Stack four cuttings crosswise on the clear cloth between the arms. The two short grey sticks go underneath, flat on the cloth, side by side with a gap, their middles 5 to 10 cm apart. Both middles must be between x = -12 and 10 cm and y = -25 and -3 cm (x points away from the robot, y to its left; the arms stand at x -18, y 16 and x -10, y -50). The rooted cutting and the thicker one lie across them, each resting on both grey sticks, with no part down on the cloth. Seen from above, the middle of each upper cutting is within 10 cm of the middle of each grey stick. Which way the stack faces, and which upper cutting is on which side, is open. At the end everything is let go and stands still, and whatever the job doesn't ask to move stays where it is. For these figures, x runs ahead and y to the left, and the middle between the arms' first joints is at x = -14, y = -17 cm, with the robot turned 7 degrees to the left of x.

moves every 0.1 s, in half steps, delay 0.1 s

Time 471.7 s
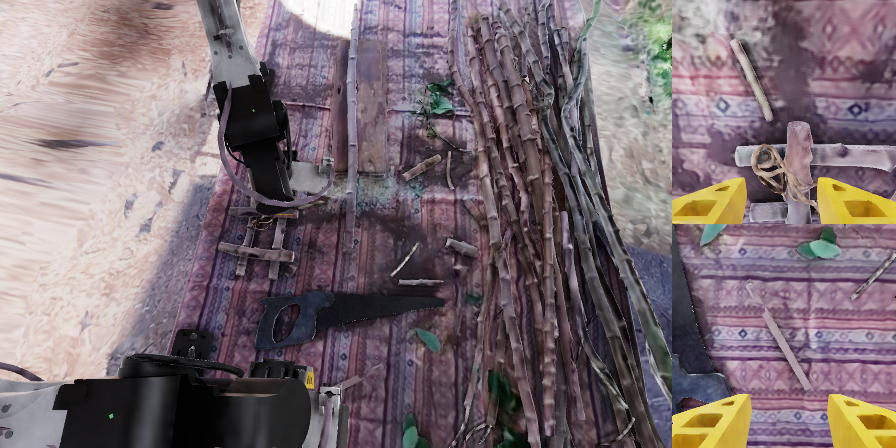C570 R496638234547588494492498400038 L481664324516599500494500400035

L541444566497500472500
L543462578499502472500
L549470582501502472500
L551472580501504472500
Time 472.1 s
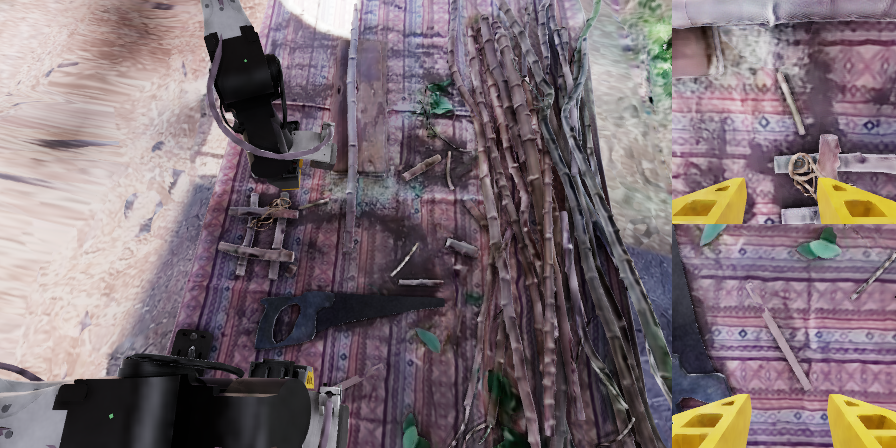C570 R496638234547588494492498400038 L485657334528596497495498400035

L551474572499504472500
L538480550501506478500
L532482545501506482500
L530484541501504482500
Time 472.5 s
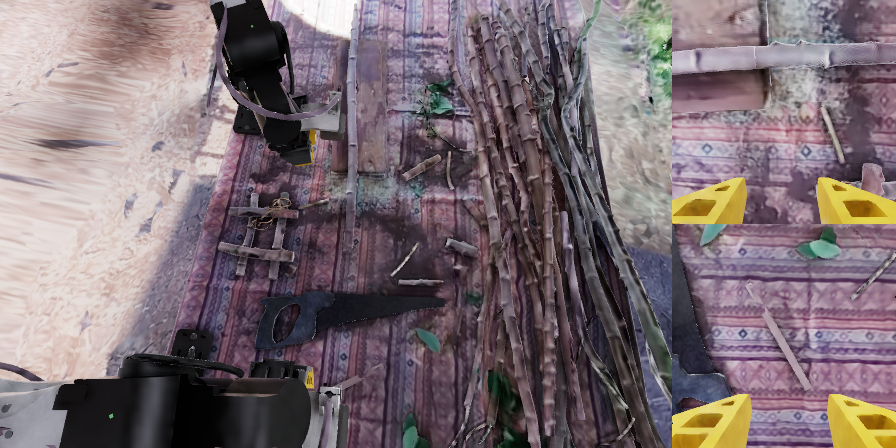C570 R496638234547588494492498400038 L492655345539592495494497400035

L528484543501504484500
L526484537501504484500
L519486525501504488500
L517488521502504490500
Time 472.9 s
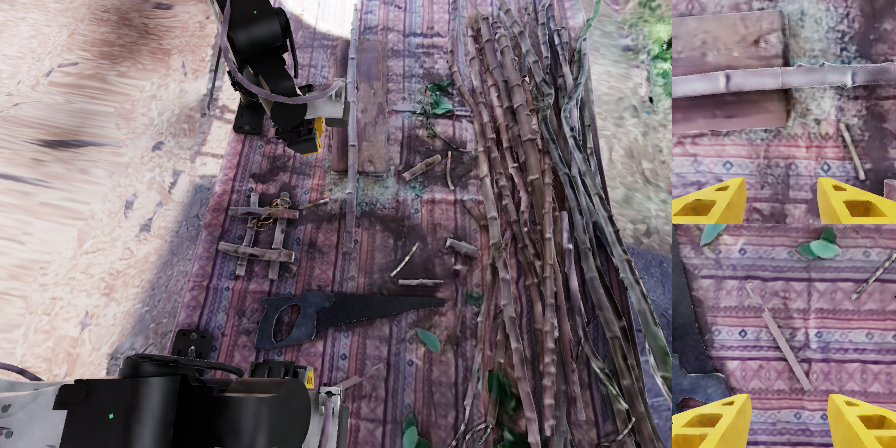C570 R496638234547588494492498400038 L495654350544590495494498400035

L515488519500502492500
L515488521500502492500
L515486521500502490500
L515488521502502490500
